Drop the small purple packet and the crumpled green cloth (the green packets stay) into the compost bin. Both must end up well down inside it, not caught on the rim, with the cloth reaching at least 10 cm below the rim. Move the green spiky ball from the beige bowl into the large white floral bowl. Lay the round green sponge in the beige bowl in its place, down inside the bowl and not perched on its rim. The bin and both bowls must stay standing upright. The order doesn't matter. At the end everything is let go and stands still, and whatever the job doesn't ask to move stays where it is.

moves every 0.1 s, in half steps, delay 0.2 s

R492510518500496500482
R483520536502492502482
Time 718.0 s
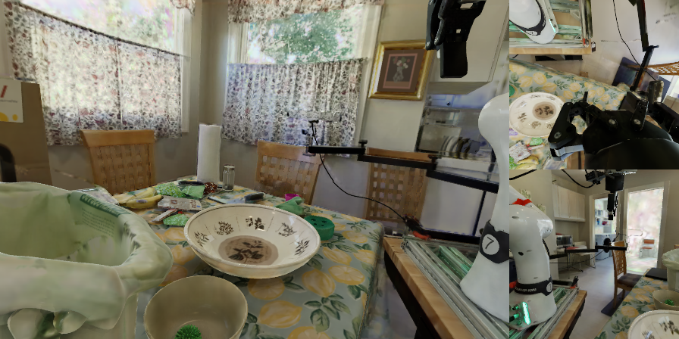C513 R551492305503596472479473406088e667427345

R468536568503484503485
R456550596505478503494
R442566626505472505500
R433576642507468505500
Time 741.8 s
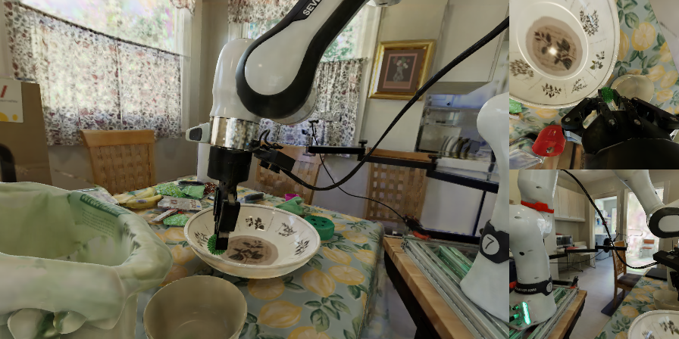C513 R493566359495599491523492403030e584427347

R561546638507506494490
R549554618507504496490
R538558600507504496490
R525552568507502496490
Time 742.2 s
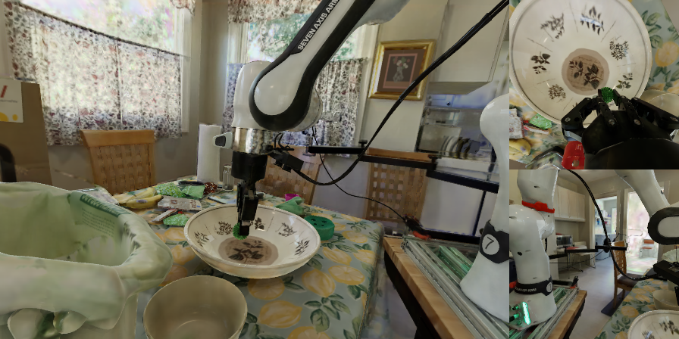C513 R502573381499600496517497402030e582428352

R516544544505502497490
R505540521
R498538511
R495522507
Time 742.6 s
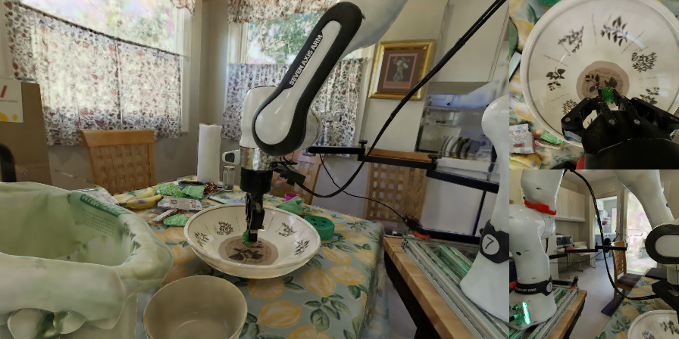C513 R506582390501600501515501401030e577432354

R492508502
R492494500495500503528
R492494500495500503528
R492494500495500503528
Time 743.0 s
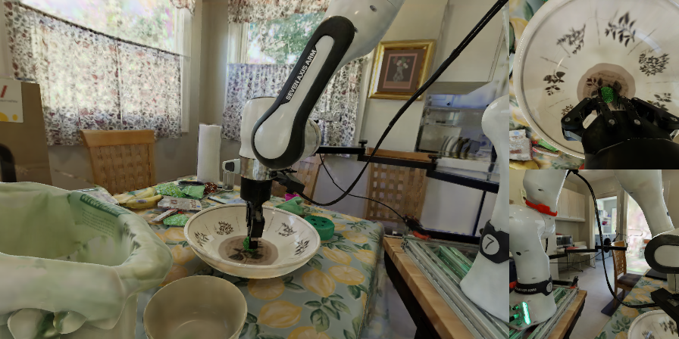C513 R507586390501600502515502401030e574434355

R493494497494500501521
R493492497494500501512
R495490497
R499492496
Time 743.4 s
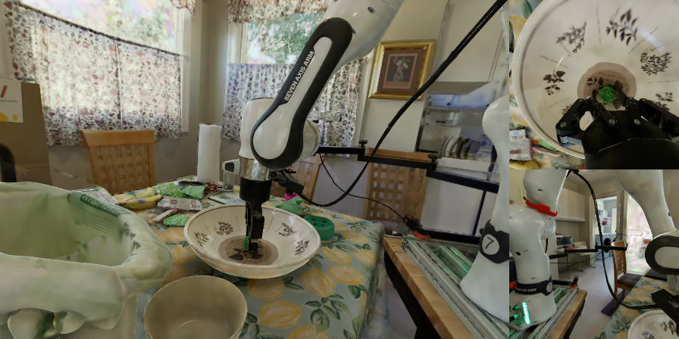C513 R506586391500600501515501401059e573434355

R503494493
R505494493
R505494495
R505494497
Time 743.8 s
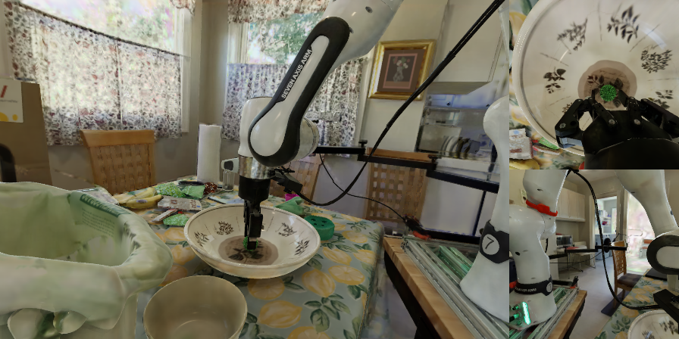C513 R505586391500600500515500401058e574434356

R503494497
R504494499
R504496499
R504498499
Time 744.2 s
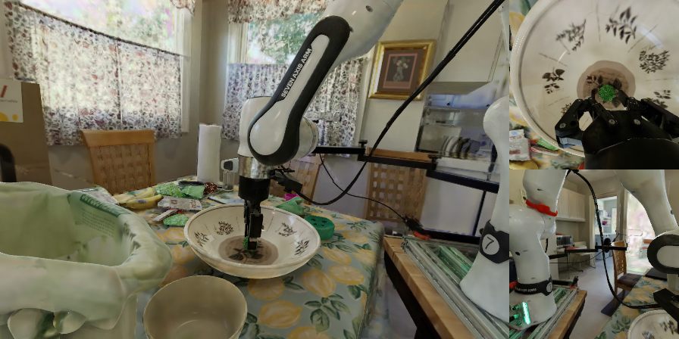C513 R505585390501600499515499401058e574434356

R504500501
R504500501
R504502501
R504500501
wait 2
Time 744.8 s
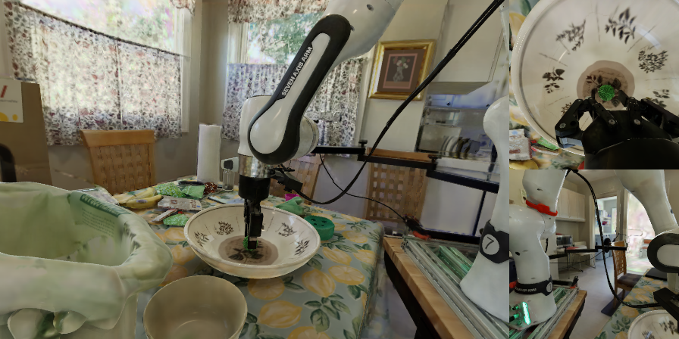C513 R505585390501600499515499401058e574434356

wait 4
R500480502
R500460500
R505448503
R513442503
R538448514
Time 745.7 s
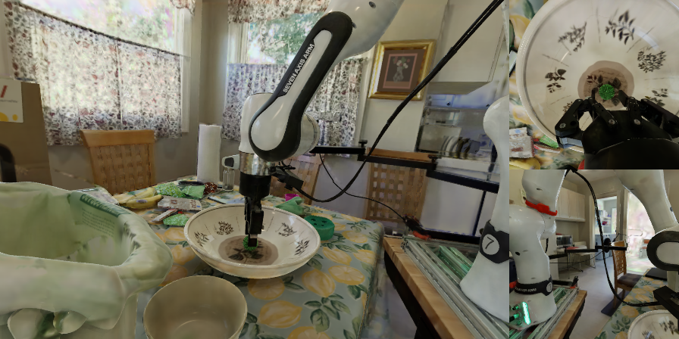C513 R505582391500600499515499401058e577432356

R560456524503500495500
R593460543503500495500
R617460556
R638460568501498496530
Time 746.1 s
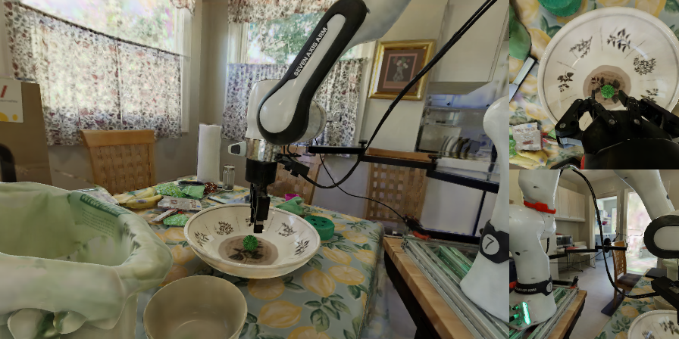C513 R511575395500600500515500401058e584427357

R650458576502496498530
R656460578500496498528
R656464578500496498519
R652472577500496500510
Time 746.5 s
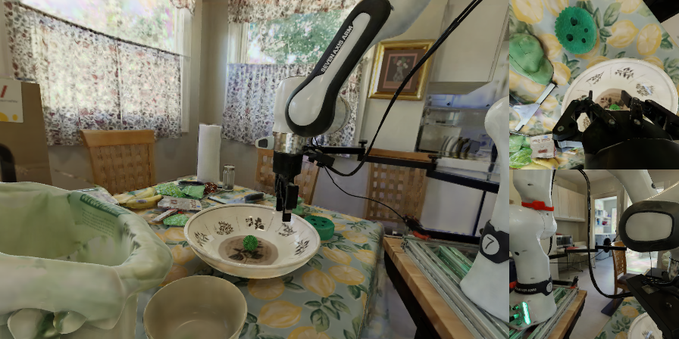C513 R532571408503600501514500401077e595422359

R648480578
R632490571
R617496566
R585500553
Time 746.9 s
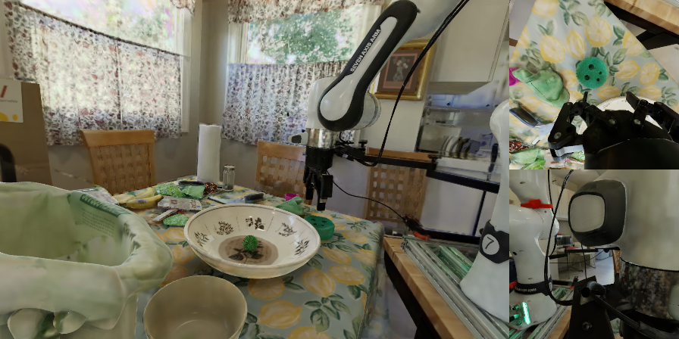C513 R555568420503600499514499401088e607419362

R563502545504496499500
R534502532
R513500522506496499500
R501498516506496501500
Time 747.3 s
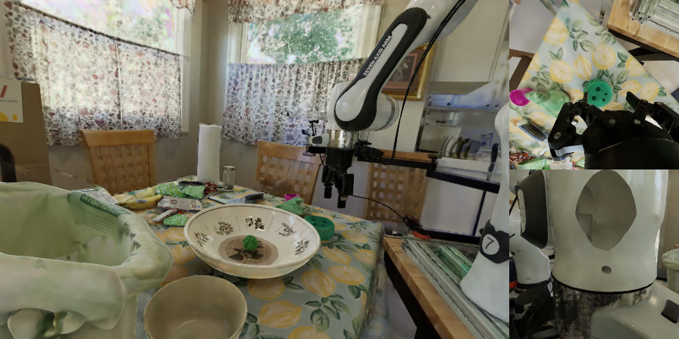C513 R568569425504600498514498401088e612418363

R497498515
R497498515
R497498515
R499498513
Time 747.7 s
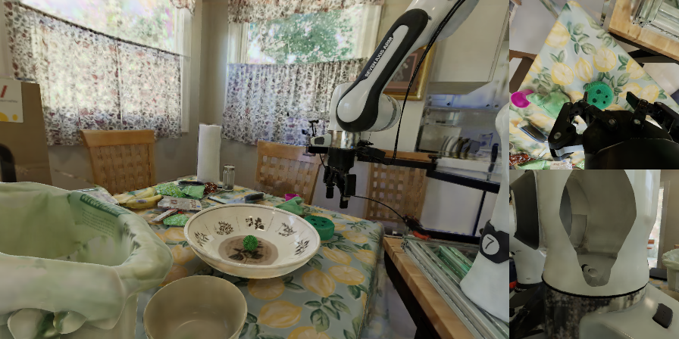C513 R568569426504600499515499401088e613418363

R500498510
R502500508
R503500503
hold
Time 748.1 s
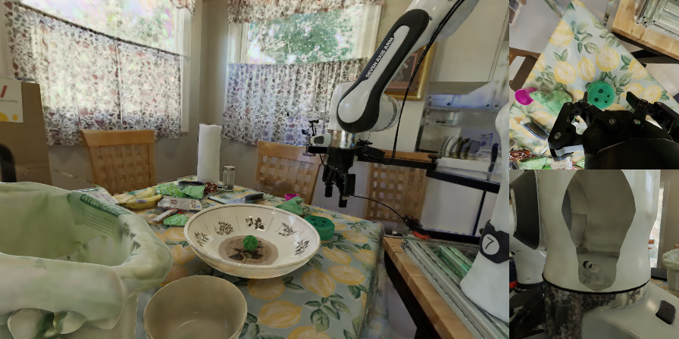C513 R568568427503600501517500401088e613418363

hold
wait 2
R503524503
R508548507
R512576508
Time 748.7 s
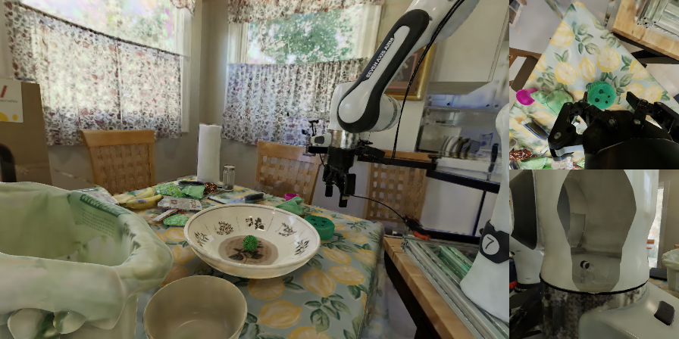C513 R568568428503600501516501401088e611419364

R517596511
R508596508
R498592509499498494500
R479576507
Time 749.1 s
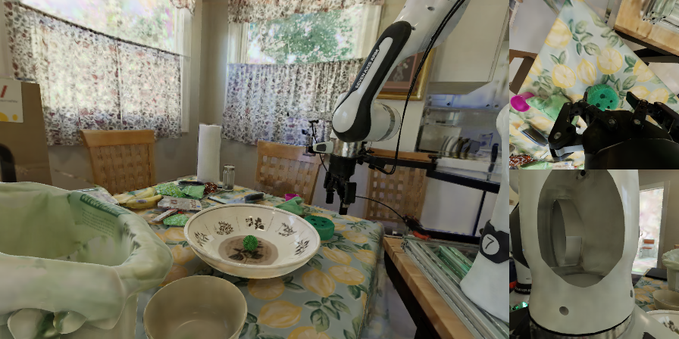C513 R570578428502600501515501401088e603421367

R465564508
R456554506
R454550504
R466538503
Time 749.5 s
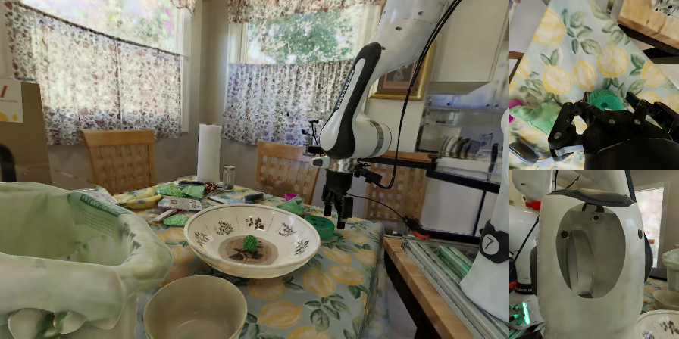C513 R568587428504600501515500401088e592426371

R476528503
R485518505498498500460
R489512505498498502460
R488510503498500502460
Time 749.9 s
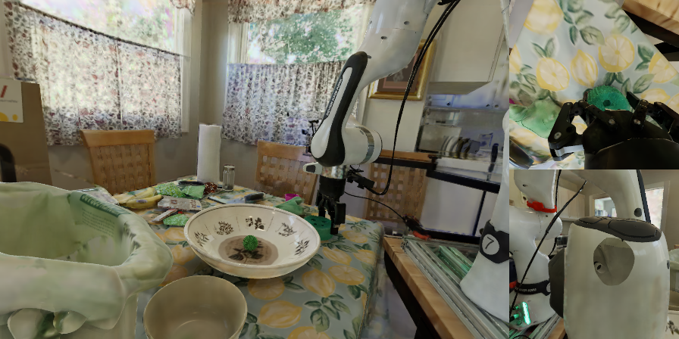C513 R565590428505600501515500401086e588429373

R490508502498500502460
R494508501500500500460
R496506499500498500460
R498504498
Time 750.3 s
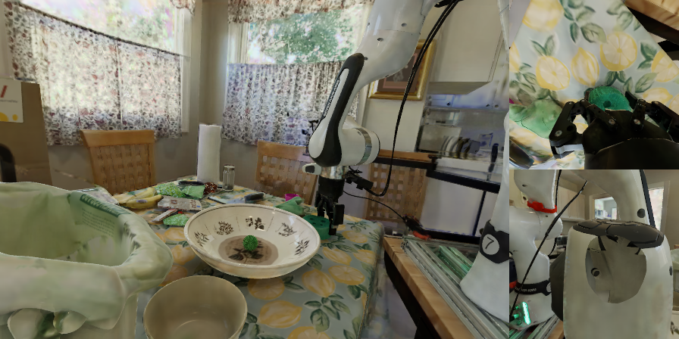C513 R564591428503600501515500401083e587430374

hold
hold
hold
hold
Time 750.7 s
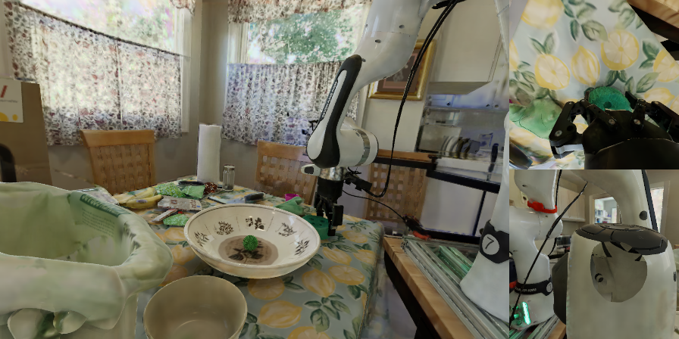C513 R564592428503600501516500401083e588430373

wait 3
R502476498
R502454498
R499412496
R500376490
R492354463495504503490
R488344435493506506490
R473362395491506506490
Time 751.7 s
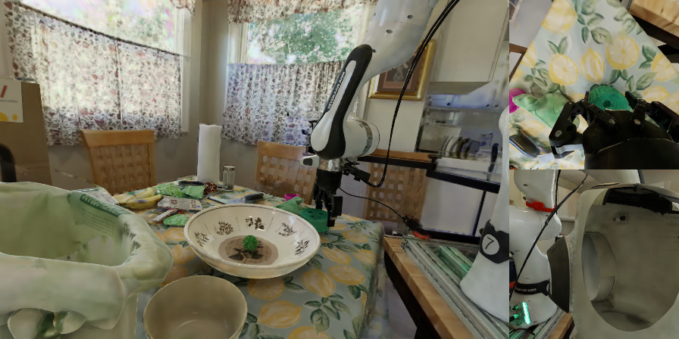C513 R563581432505600503519502402083e595425369

R462382365491506506490
R444416338493504504490
R432442322495504503490
R423468318
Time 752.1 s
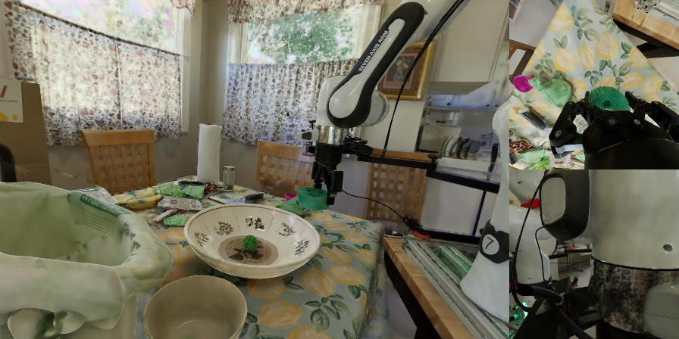C513 R555563420502600501518500402083e613418360

R420484321
R419498329
R417504336497506497490
R412510341497506497490
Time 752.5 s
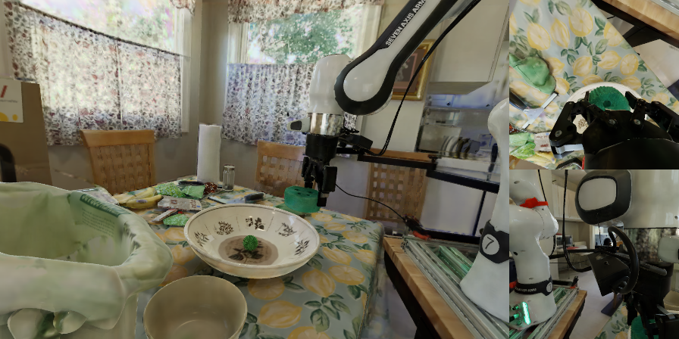C513 R541559394500600500519500402083e619416355

R405516349497506497490
R396522355499506496490
R390528356501506496490
R387534359501506496490
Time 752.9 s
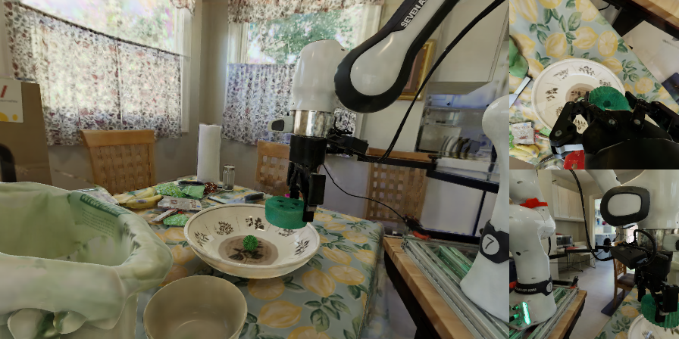C513 R527560370500600498519498402083e612417351

R385536359501506496490
R384536362501506496490
R384536366501506496490
R394534380501506496490
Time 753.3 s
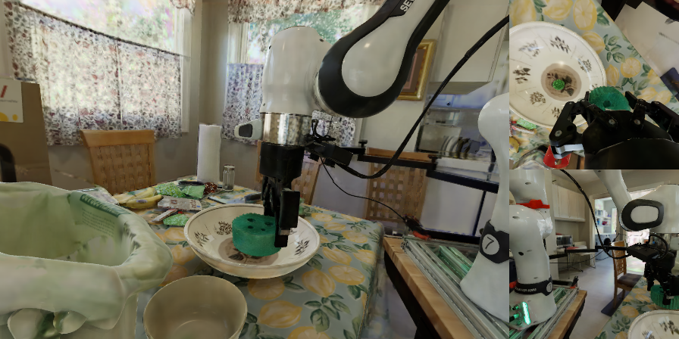C513 R511563348500600498519498402083e599420347

R407532394503508495490
R429526419503508493490
R446520440503508493490
R468510468503506493490
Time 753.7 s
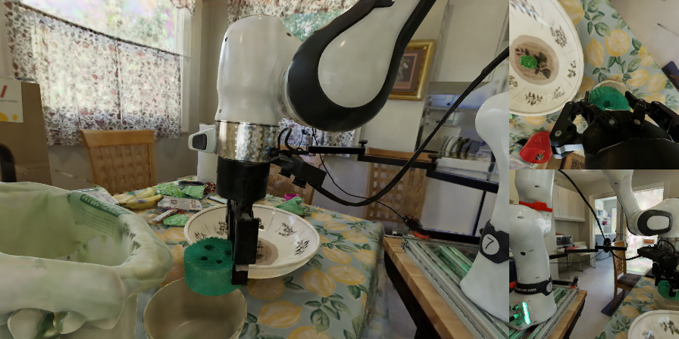C513 R496567330499600497519497402083e587425342

R485504487503506493490
R498500498503506493490
R504496501503506495490
R506496501503506495490
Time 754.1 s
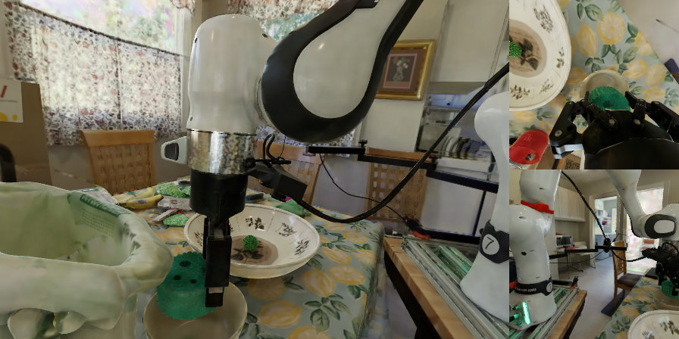C513 R492569326500600497519497402083e581428340

R509496502503506495490
R507496503503504495490
R505496503
R503496503
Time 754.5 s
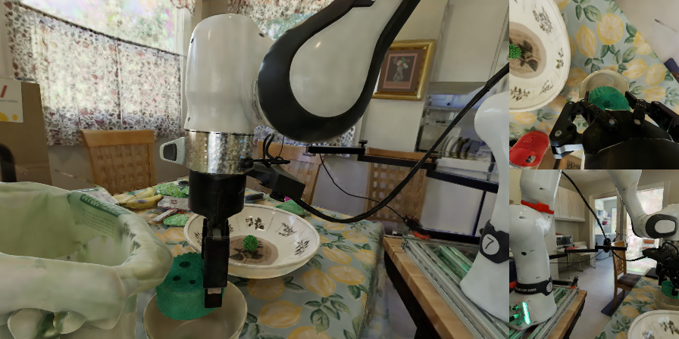C513 R492569325501600497516497401083e581429339

R501498504
R501498504
R501498504
R501498504
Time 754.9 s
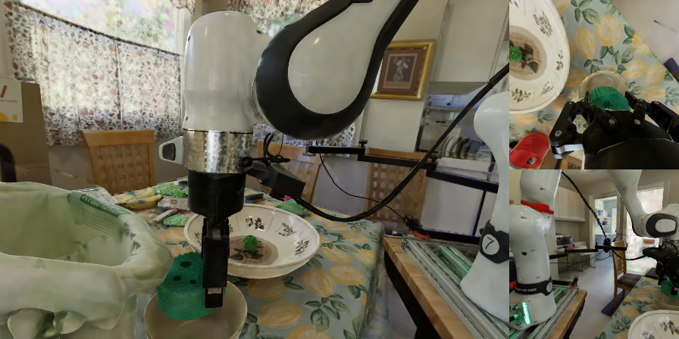C513 R492569325502600498516497401083e581429339

hold
hold
hold
hold
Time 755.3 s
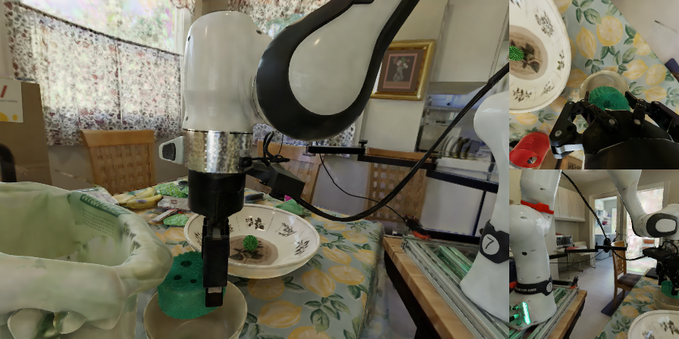C513 R492569326502600498516498401083e581429339

R504524499
R506548499
R506572499
R502592498
R497592497
R495586495
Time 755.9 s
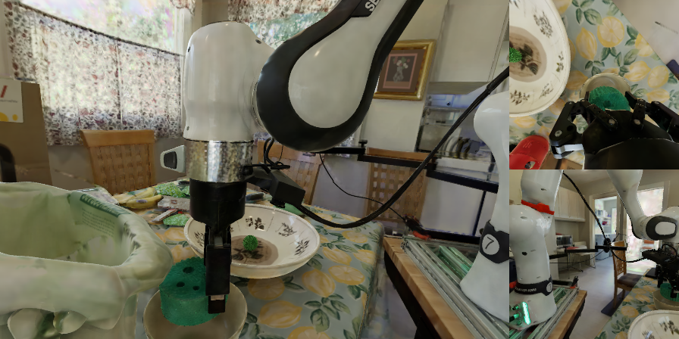C513 R494574326503600499516499401083e578431338

R492560493
R490536492
R488520492497500503514
R490512492497500505505
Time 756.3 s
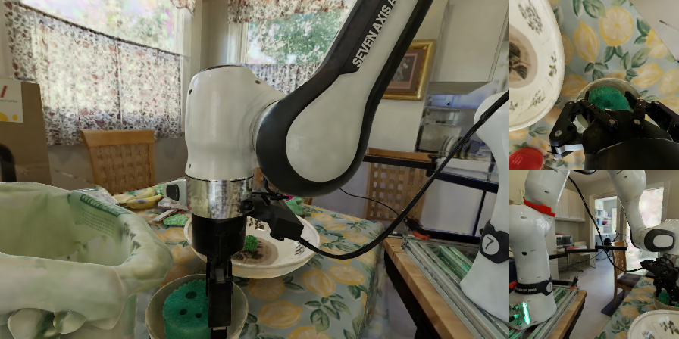C513 R494584327504600500516499401083e573434337

R492510492497500503505
R494508493
R499506496
R500504498
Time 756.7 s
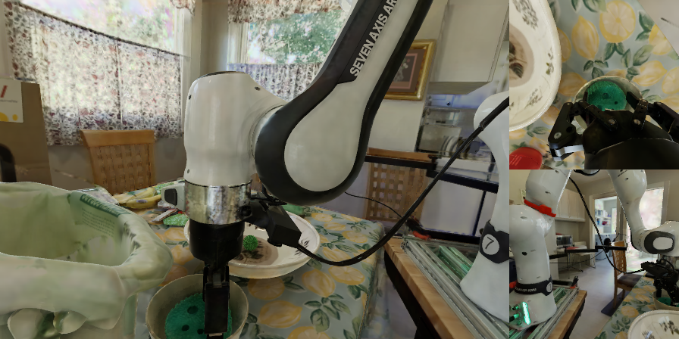C513 R493584326502600499516499401088e572435337

hold
hold
hold
hold
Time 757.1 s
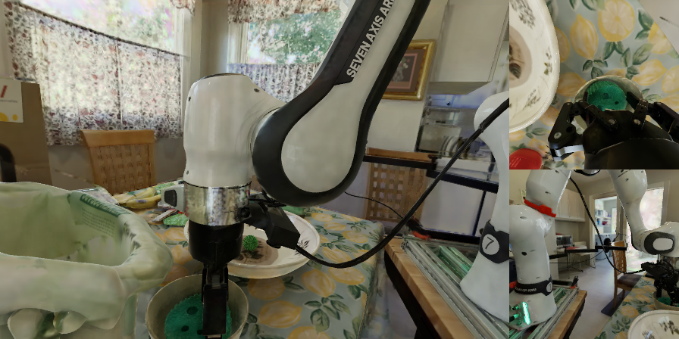C513 R493585326502600498516498401088e572436337

hold
hold
hold
hold
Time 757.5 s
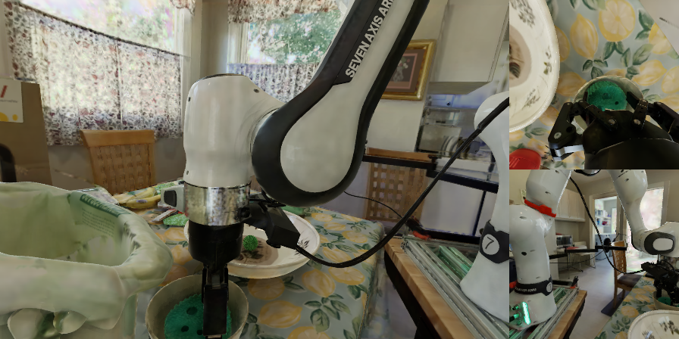C513 R493585326502600498516498401088e572436337

hold
R498484498
R496468499
R491448498
R491430498
R496420501502506500500
R501418506502510500500
R516432527506532501500
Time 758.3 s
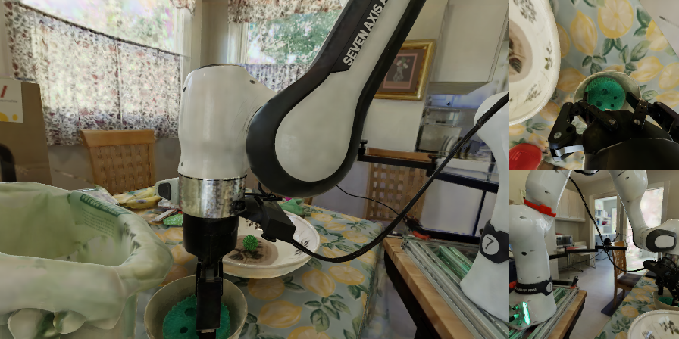C513 R490580325501600498517498401088e573434338

R530446551509552504500
R547460582511568506467
R561466601512576508467
R568466612513580512469
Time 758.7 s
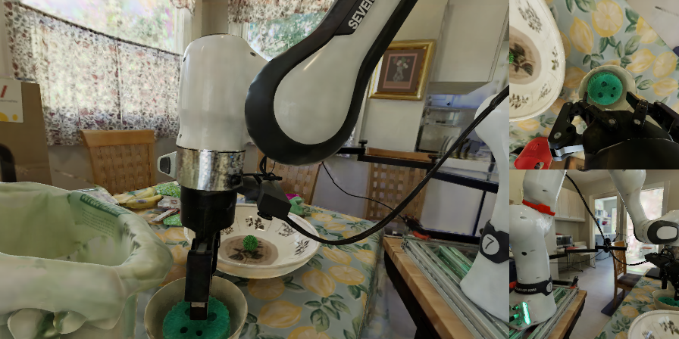C513 R490574329499600499498499400085e578431339

R571466616513582513478
R575464617511584514487
R577464616511584514500
R579464616509584514500
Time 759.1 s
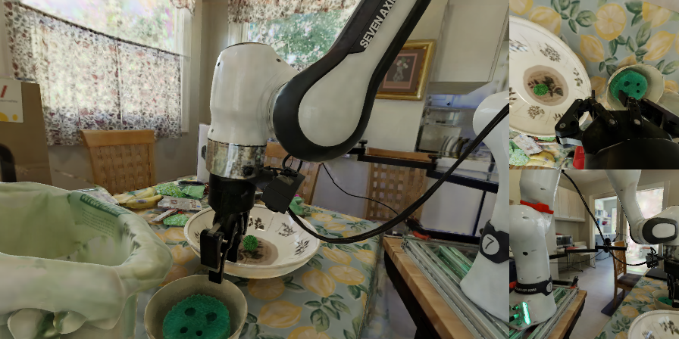C513 R496572347495600506459504409054e583427341

R579466616509584514500
R578468614507584515500
R578470612507584515500
R576472612505584515500
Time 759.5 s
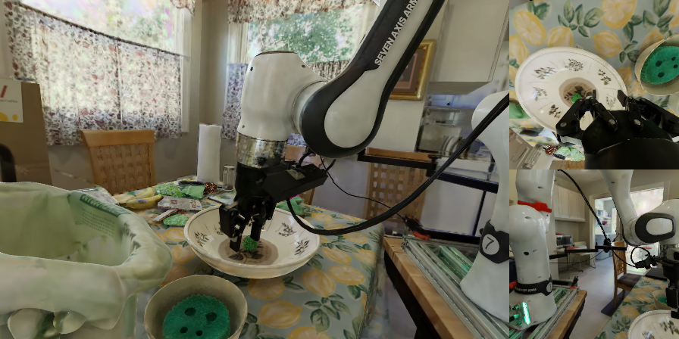C513 R504570366493599515426505433054e589424345

R576474610506584517500
R573476609506584517500
R573476609506584517500
R574478611506584517500
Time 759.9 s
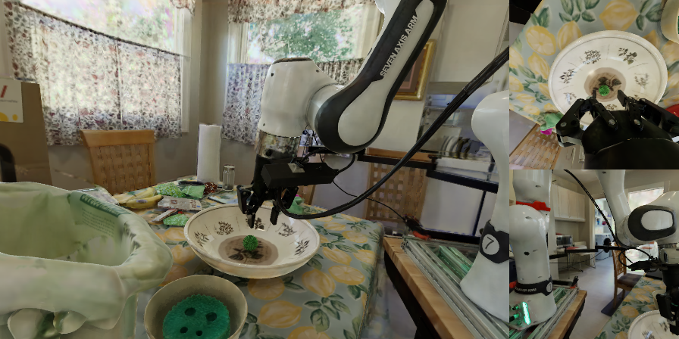C513 R513567386495597523405502469054e594422350

R572478613506584517500
R572480615507584515500
R572480615507584515500
R572482615507584513500
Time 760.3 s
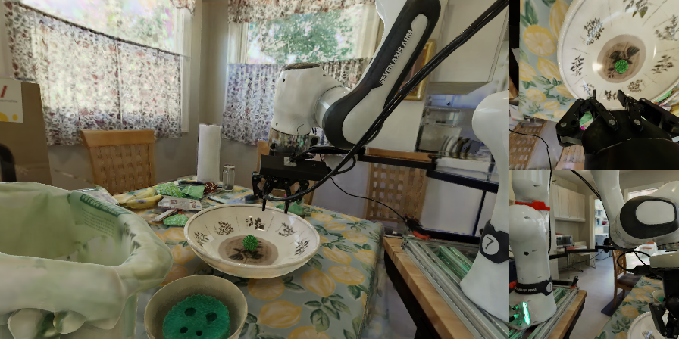C513 R521566405498596528401495509054e597421354

R569482618507584513500
R567482620509584512500
R564486621511586512500
R563492617510584510500
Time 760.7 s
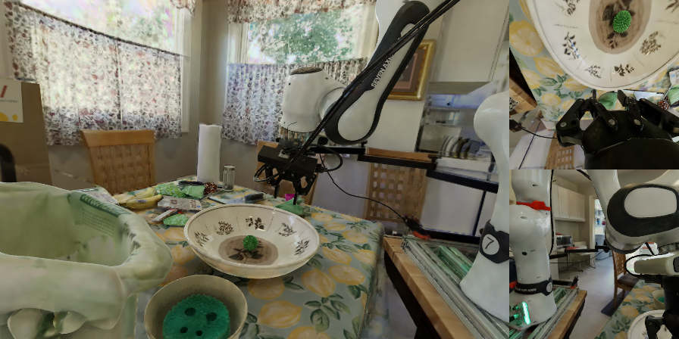C513 R531564422502595531413487547054e597421357

R558496616510584508500
R550500597508570507500
R541500583507558505500
R530500553504538501500
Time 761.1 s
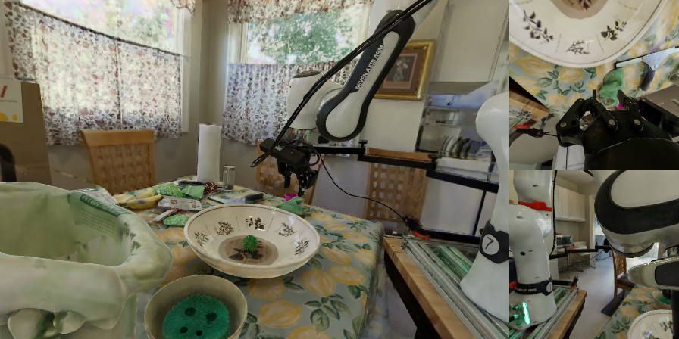C513 R539563439509594532438480576054e594422359

R521500528504524499500
R512498510502514500500
R510496500500510500500
R508494498500508500500
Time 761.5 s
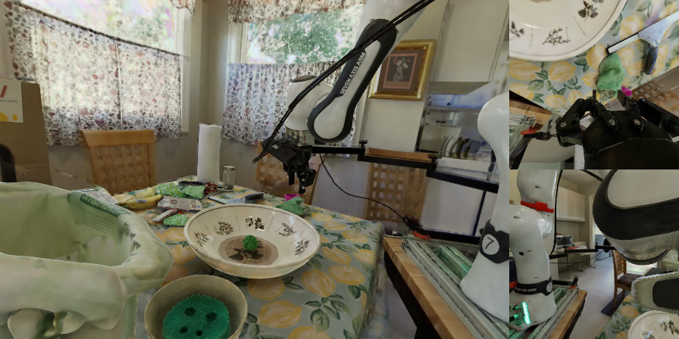C513 R541563446512594533448477583054e590424360

R508492498500508500500
R508492498500508500500
R506494499
R503494497
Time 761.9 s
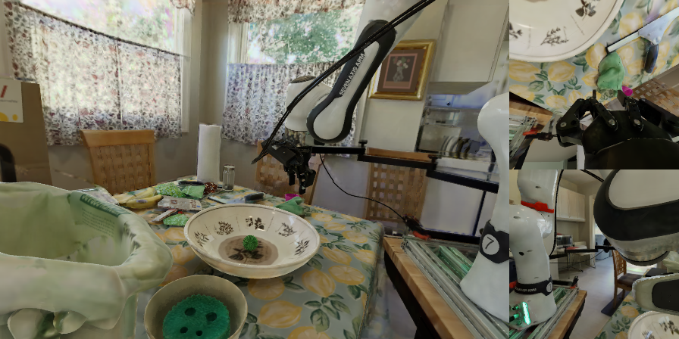C513 R542563446513593533451477584054e590425359

R501494496
R501496494
R499496494
R501498496
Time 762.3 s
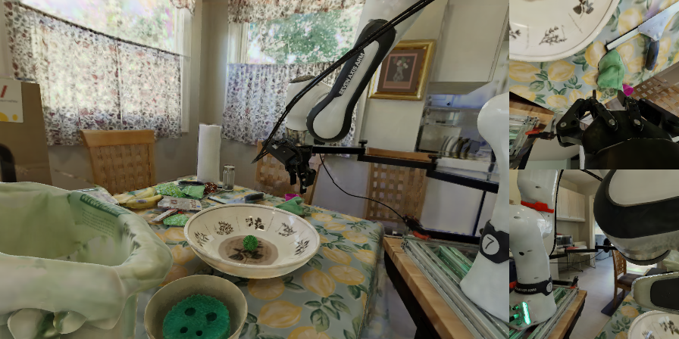C513 R542563447514593533452477585054e590424359

R501500496
R503502497
R503502497
R503502497
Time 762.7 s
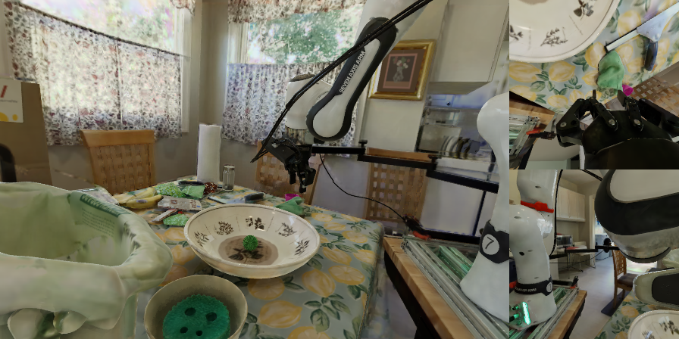C513 R542562446513594533452477585054e591424359

hold
hold
hold
hold
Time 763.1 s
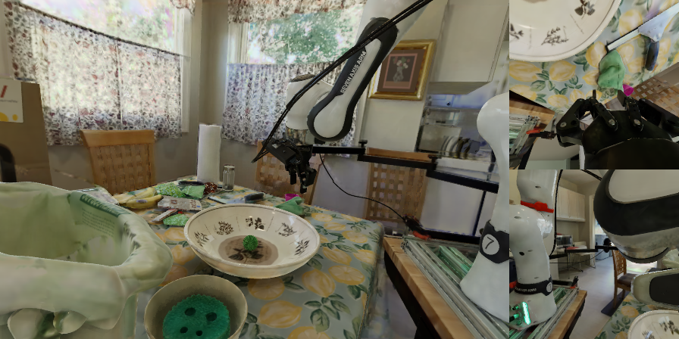C513 R542563446514594533452477585054e590424359

hold
R499522506
R499542513498502502500
R499574523
R498602535498504502500
R501610541
R502606545500500498500
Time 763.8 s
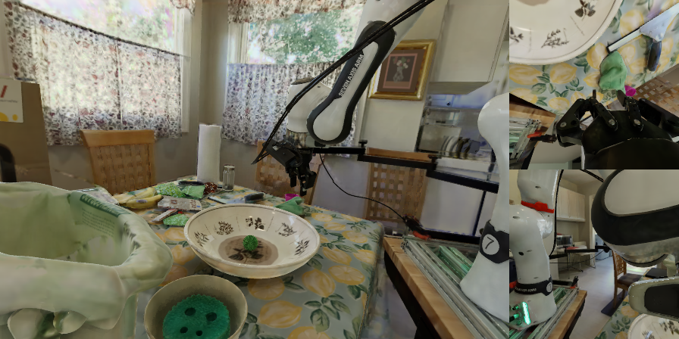C513 R542568446512594531455477586054e587427361

R499592543
R496580540
R496570536
R495566534
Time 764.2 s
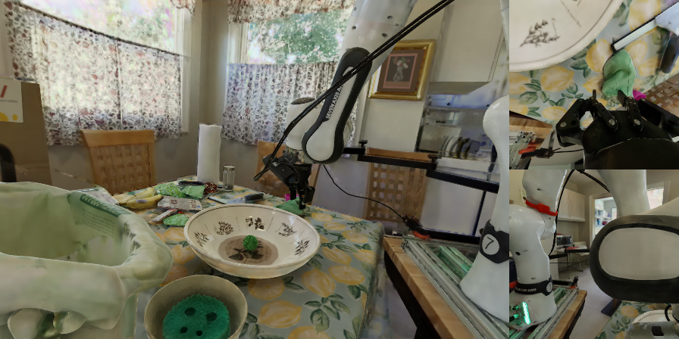C513 R544579449513594531456478587054e578433365

R494552528
R495542522
R494532518500498500460
R493526514498498502460
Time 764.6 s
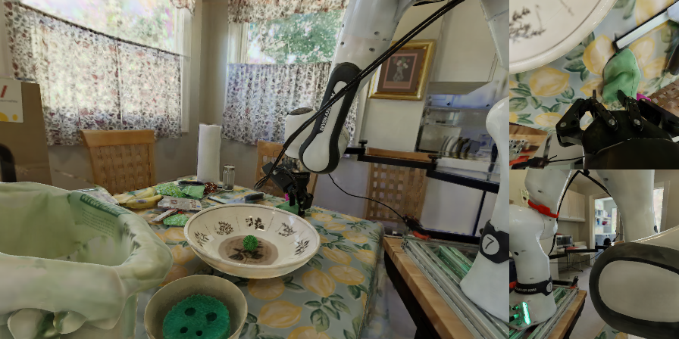C513 R544585452513594531456478587054e574437367

R493522514498498502460
R496524511498498500460
R500522510498498500467
R501520506500498498476
